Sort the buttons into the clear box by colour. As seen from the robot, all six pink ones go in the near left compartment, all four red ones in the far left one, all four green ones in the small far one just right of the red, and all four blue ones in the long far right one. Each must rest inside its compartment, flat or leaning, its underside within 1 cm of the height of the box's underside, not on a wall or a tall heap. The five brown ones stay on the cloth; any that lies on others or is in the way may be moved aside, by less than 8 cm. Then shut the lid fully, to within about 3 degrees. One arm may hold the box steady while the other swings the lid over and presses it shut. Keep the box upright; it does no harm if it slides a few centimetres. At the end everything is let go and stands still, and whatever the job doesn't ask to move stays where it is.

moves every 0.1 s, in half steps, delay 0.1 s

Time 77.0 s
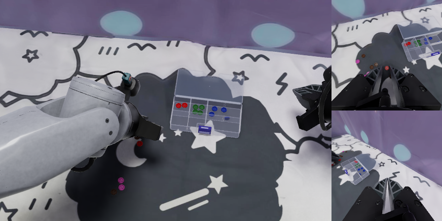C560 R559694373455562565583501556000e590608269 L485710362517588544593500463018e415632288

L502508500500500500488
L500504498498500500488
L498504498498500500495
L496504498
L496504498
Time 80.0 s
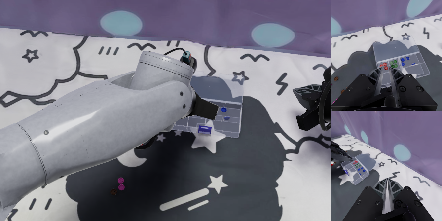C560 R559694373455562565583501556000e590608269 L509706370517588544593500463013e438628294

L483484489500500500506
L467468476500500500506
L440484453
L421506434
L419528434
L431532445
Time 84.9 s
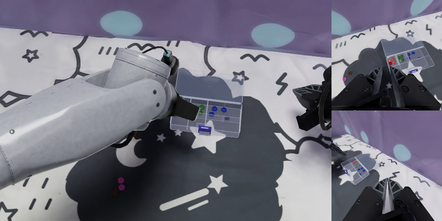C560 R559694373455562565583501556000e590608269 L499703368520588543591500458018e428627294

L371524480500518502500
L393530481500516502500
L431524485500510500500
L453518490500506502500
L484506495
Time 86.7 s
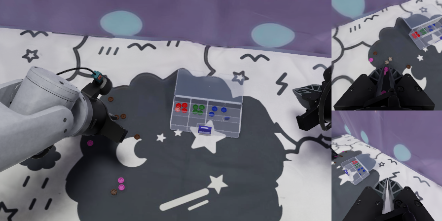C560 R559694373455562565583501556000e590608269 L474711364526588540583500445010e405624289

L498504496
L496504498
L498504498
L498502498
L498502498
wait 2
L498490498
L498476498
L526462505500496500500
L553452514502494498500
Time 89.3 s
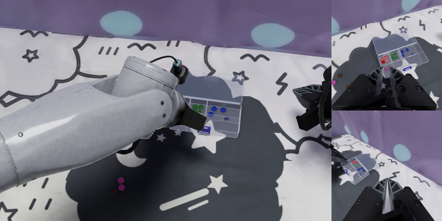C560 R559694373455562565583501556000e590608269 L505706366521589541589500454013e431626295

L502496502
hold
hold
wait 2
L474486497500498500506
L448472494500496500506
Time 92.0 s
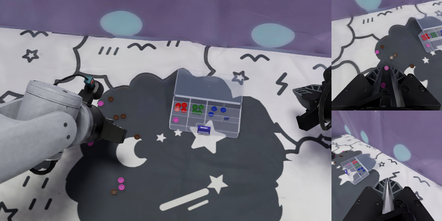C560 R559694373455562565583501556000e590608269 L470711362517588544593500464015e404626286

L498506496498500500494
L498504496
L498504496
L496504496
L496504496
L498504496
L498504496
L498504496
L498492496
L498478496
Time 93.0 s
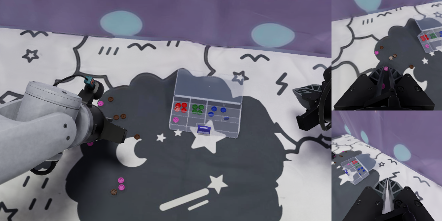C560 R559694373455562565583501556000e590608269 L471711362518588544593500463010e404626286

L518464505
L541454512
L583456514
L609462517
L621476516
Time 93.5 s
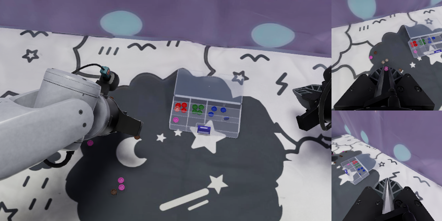C560 R559694373455562565583501556000e590608269 L480704362516589543593500464010e410626289

L617488516
L601498513
L587500512
L557506509
L538508506
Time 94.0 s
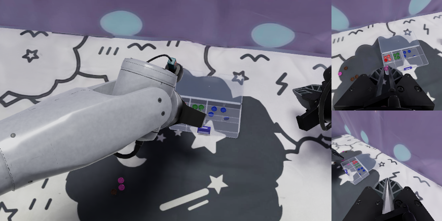C560 R559694373455562565583501556000e590608269 L505704365517589543593499464010e430628295

L514508505
L506508504
L500504504502500502514
L502500500502500502505
hold
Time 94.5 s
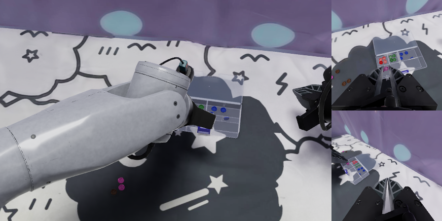C560 R559694373455562565583501556000e590608269 L508706365517588544593500464015e435628295

hold
hold
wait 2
L487484485500502500504
L471470469
L443480445
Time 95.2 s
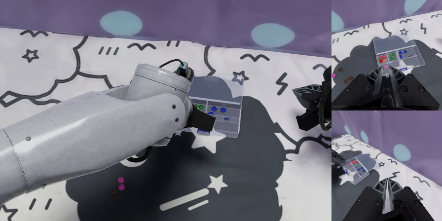C560 R559694373455562565583501556000e590608269 L506704363517588544593501463017e431628294

L424494424
L416512410
L416518410
L426526421
L437528433e433512447
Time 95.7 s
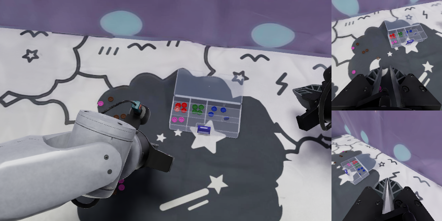C560 R559694373455562565583501556000e590608269 L488704344517588544593501463018e408631285

L458522454e458512458
L473518469
L489508488
L496502498
hold
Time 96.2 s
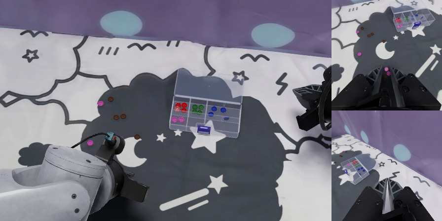C560 R559694373455562565583501556000e590608269 L480708335517588544593501463018e399632278

hold
L498508498
L498518494500498498500
L496522492
L496520496
L498510500500500500488
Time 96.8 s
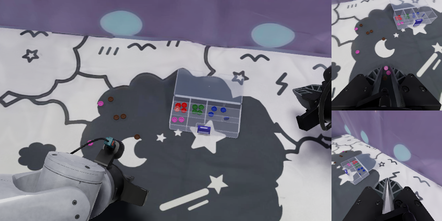C560 R559694373455562565583501556000e590608269 L480711335517588544593500464018e399633277

L500504500500500500488
L498504498498500500494
L498504498
L498504498
L498504498
L498504498500500500504
L498504498
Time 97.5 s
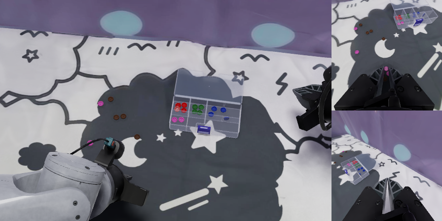C560 R559694373455562565583501556000e590608269 L480711335518588544593500463010e400633277

L498504498498500500490
L498504498
L496492498498500500504
L496478498
L513464517
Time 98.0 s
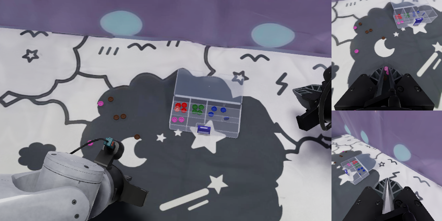C560 R559694373455562565583501556000e590608269 L480711334518589543593499463010e400633278

L532456537
L559458561
L576466580
L584476588
L584488588
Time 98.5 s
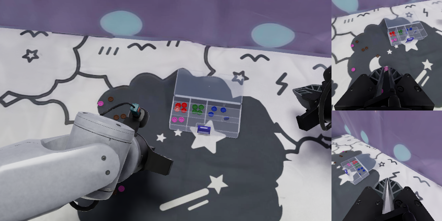C560 R559694373455562565583501556000e590608269 L492703346517589543593500463010e411632285

L574496575
L561500563
L540506542
L525510527
L511512514
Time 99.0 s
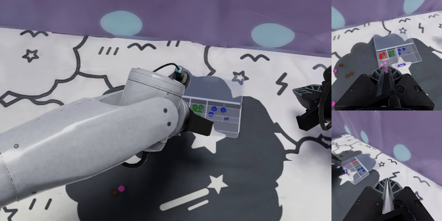C560 R559694373455562565583501556000e590608269 L507704362518588543593499463010e430630293

L502510506
L500506502502500502514
L500502500502500502505
hold
hold
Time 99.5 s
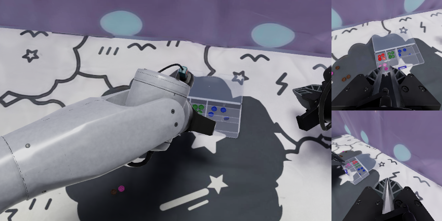C560 R559694373455562565583501556000e590608269 L508706363517588544593500463016e433630293

hold
hold
hold
L478486507500500500504
L459470514
L419476530
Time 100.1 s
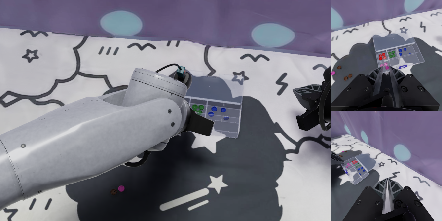C560 R559694373455562565583501556000e590608269 L505704363517588544593500463017e430630293

L396488537
L378508540
L380514540
L393522531
L405524529
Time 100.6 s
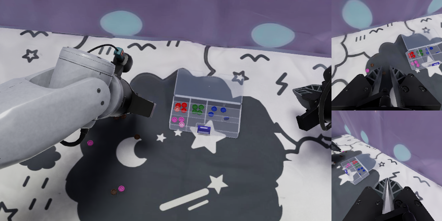C560 R559694373455562565583501556000e590608269 L480704371518588544593500463018e415626292

L439520519
L461514514
L484506505
L492502502
hold
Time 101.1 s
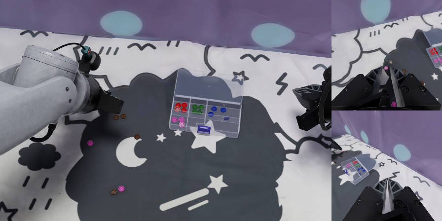C560 R559694373455562565583501556000e590608269 L468708374517588544593500463018e410624291

hold
hold
L498508502
L496516502
L498518500
L502516498
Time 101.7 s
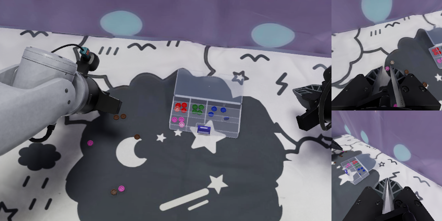C560 R559694373455562565583501556000e590608269 L468710375517588544593500463018e410625291

L502510498500500500488
L502506498500500500488
L500504498498500500495
L500504498
L500504496
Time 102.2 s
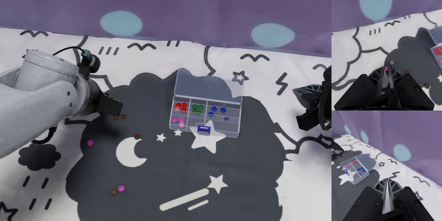C560 R559694373455562565583501556000e590608269 L468711375517588544593500463010e411625291

L498504496
L500504496
L500502496
L498502496
L500504496
L500502498
hold
L500490498
L498476498
L520462497
L540452498
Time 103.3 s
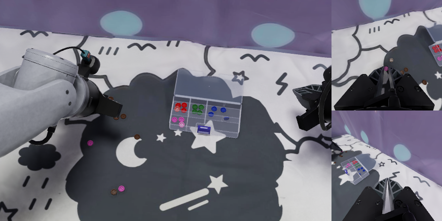C560 R559694373455562565583501556000e590608269 L468710373516589543593501463010e411625291

L581454484
L605460477
L621476470
L617488468
L603496473
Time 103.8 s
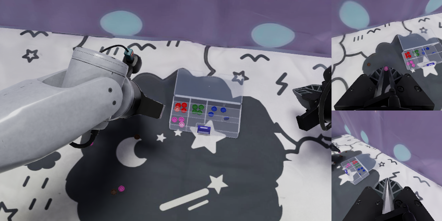C560 R559694373455562565583501556000e590608269 L489703368516589543593501464010e419627293

L587500478
L555504487
L536508492
L514510499
L506508502
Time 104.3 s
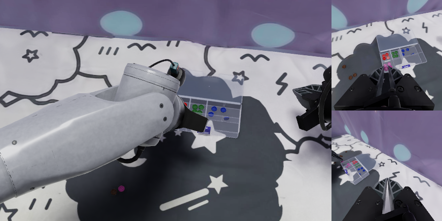C560 R559694373455562565583501556000e590608269 L504704363517589543593500463010e430630293

L502504504502500498505
L502500504502500498505
L500496504
L500496504
L500496506
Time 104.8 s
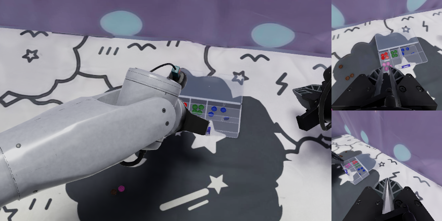C560 R559694373455562565583501556000e590608269 L505706363517588543593500463013e430630293

L500494506
L500496504
L500496504
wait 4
L487486483500500500506
L472472465500500500506
L451482436
L436496415
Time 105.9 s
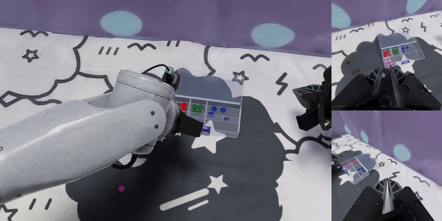C560 R559694373455562565583501556000e590608269 L501702359517588544593500463018e424631291

L427516403
L427522401
L436528413
L444530425e443512447
L463526448e464510462
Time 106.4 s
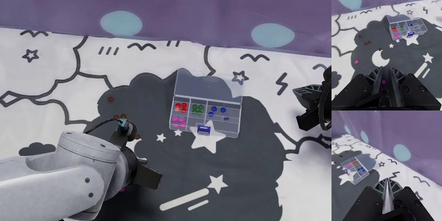C560 R559694373455562565583501556000e590608269 L484705338518588545593500463018e403633280

L478522465
L491510484
L498506490
L502502496
L502502496
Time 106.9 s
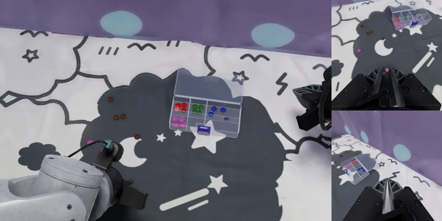C560 R559694373455562565583501556000e590608269 L480708332517588544593500463018e398634275

L502504496
L502504496
L500502496
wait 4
L500510494
L502520490
L500522492
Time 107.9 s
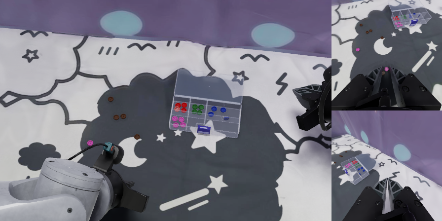C560 R559694373455562565583501556000e590608269 L480709331518588544593500463018e398634275

L500516496
L500508500500500502488
L502504500500500502488
L500504498500500500494
L498504498
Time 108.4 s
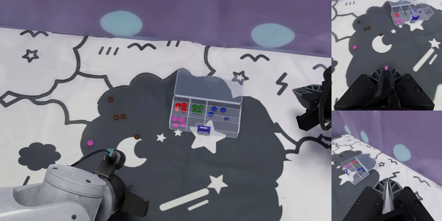C560 R559694373455562565583501556000e590608269 L481711331518588544593500463010e399635274

L496504498
L496504498
L496504498
L498504498
L498504498
L498504498
L496492498
L496478498
L513464521
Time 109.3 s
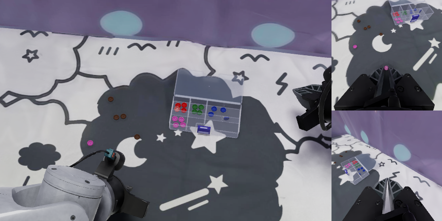C560 R559694373455562565583501556000e590608269 L480711330517588544593500463010e400635275

L530456547
L556458579
L571464601
L581474612
L581486610
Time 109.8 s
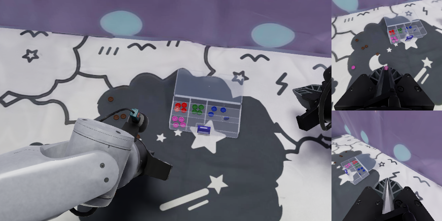C560 R559694373455562565583501556000e590608269 L491704345517589543593500463010e411634283

L569494595
L558498581
L541506554
L526508535
L511510516
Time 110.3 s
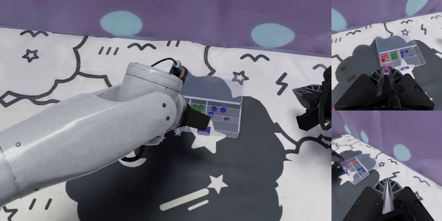C560 R559694373455562565583501556000e590608269 L506704364518588544593500463010e431630293

L502508506
L500504502500500502505
L502502502500500502505
hold
L500496502
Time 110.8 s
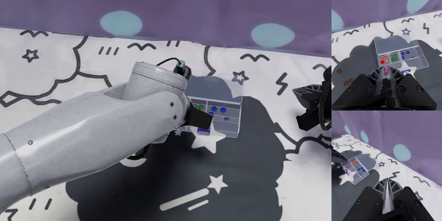C560 R559694373455562565583501556000e590608269 L507706366517588544593501463013e434630293

L500496502
L500496504
hold
hold
hold
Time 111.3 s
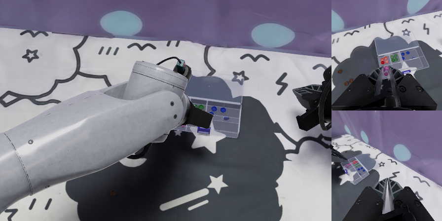C560 R559694373455562565583501556000e590608269 L506706366517588544593501463013e433630293

hold
L480486493500500500506
L457470486500500500506
L415480478
L388496469
L370514462
L374522462
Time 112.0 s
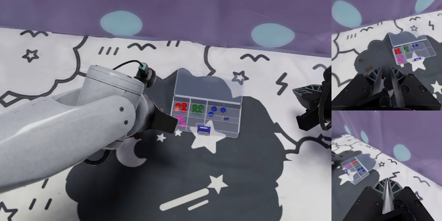C560 R559694373455562565583501556000e590608269 L489702361517588544593501463018e416630289

L390526467
L404528470
L437524477
L459520484
L486510491
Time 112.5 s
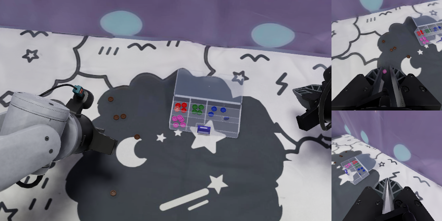C560 R559694373455562565583501556000e590608269 L466707355516588544593501463018e397628280

L494506494
hold
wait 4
L498510496
L496520492498500498500
L496522492
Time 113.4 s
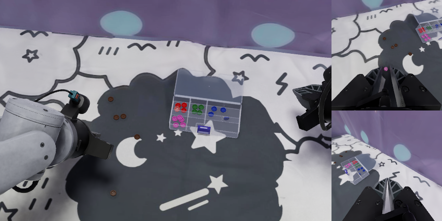C560 R559694373455562565583501556000e590608269 L465709353517588544593500463018e396628279

L496518498
L500510500500500500488
L500506498500500500488
L500506496500500500494
L498504496
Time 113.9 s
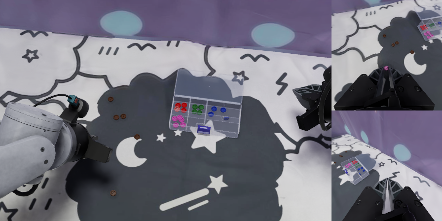C560 R559694373455562565583501556000e590608269 L465711353518588544593500463010e396628279

L498506496
L498506496
L498504496
L498504496
L498504496
L498504496
L498492496
L498478496
L522464507
L547452520
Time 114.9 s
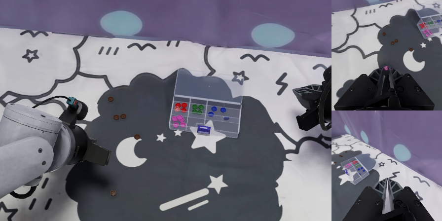C560 R559694373455562565583501556000e590608269 L465710352517589543593500463010e397628279

L589454528
L616462535
L632474536
L630486536
L610494531
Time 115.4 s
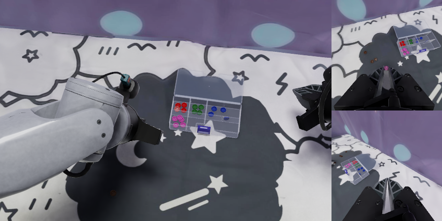C560 R559694373455562565583501556000e590608269 L489703358517588543593500463010e413631287

L593498526
L561504519
L543506512
L516510507
L508506506
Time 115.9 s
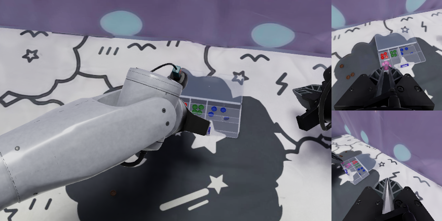C560 R559694373455562565583501556000e590608269 L506705362517588543593500463010e431631292

L500502504500498500514
L502498502500500500505
L502498502
L502496504
L502496504
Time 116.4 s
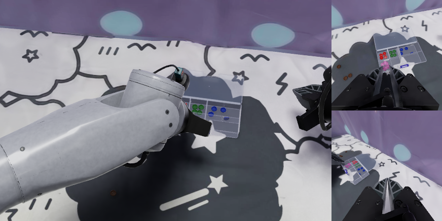C560 R559694373455562565583501556000e590608269 L506706362517589543593500463015e432631292

L502496504
L502496504
L500496504
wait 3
L494484502502490500500
L490470504502482500500
L488484505502476498500
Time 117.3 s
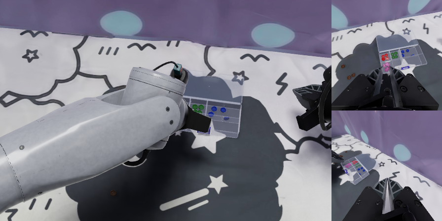C560 R559694373455562565583501556000e590608269 L505704363515588545595501468015e432631292

L484504507504470498500
L490516500502478498500
L496518496500488500500
R488510507502498502500 L494524498
R477520513504498502500 L498530498
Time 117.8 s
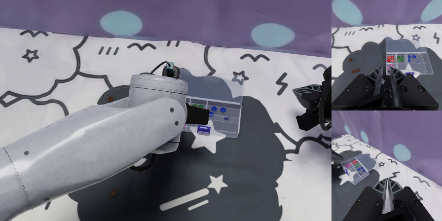C560 R559694373455561565583501556000e589609270 L502704365507587549599500485015e434634290

R451540522506498504500 L500524496500500500485
R433550529508498508500 L500512496500500500485
R431550525508496508500 L500506496
R439544521506496506500 L500506496
R461532514 L500506496
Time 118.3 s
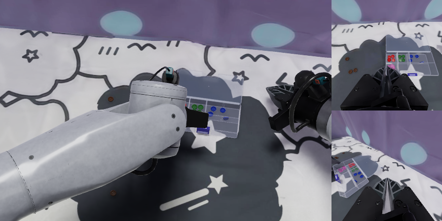C560 R548703380452554569582500558000e580618276 L502707365507586550599500486002e435635290

R472522507 L500508496
R486510505 L500508496
R492504502 L500508496
L498508496
L498508494
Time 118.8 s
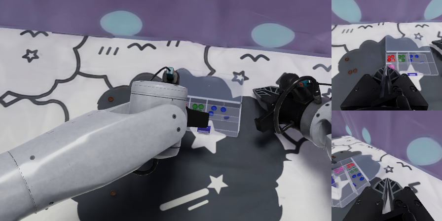C560 R544707381451554569581500558000e574622278 L503707365507586550599500486002e435635290

L498508494
L498508494
L498506494
L498506494
L498508494
R488508507502498500500 L498506496
R479518515 L498506496
R471518515 L498506496
R469510516 L498506496
R480494511500498502500 L498506496
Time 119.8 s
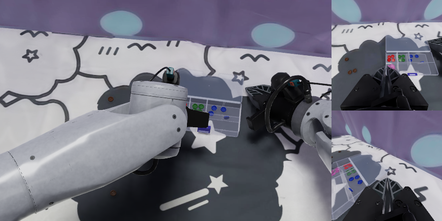C560 R540709384450553569581500559000e568625280 L503707365507586550599500486002e435635290

R490484504500496502500 L498506496
R494474500500490500500 L498506496
R494468498500486500500 L498506496
R496466490500482500500 L498506496
R495466484500480500500 L498506496
